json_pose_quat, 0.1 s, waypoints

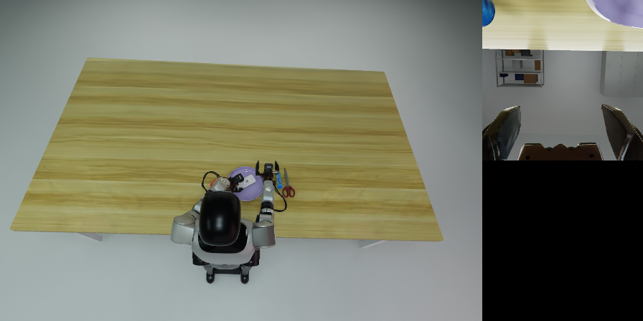R 423 -180 104, 98 1 -21, -1 100 -2, 80. L 327 -48 19, 34 -54 -77, 85 52 1, 47. Camera -168 -50 1225, 47 0 -88, 4 -100 2
{"right": {"position": [0.423, -0.180, 0.104], "rotation": [0.629, -0.009, 0.777, -0.003], "gripper": 0.080}, "left": {"position": [0.327, -0.048, 0.019], "rotation": [0.295, 0.462, 0.821, -0.160], "gripper": 0.047}}

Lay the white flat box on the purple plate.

{"left": {"position": [0.326, -0.048, 0.018], "rotation": [0.289, 0.462, 0.823, -0.162], "gripper": 0.080}}
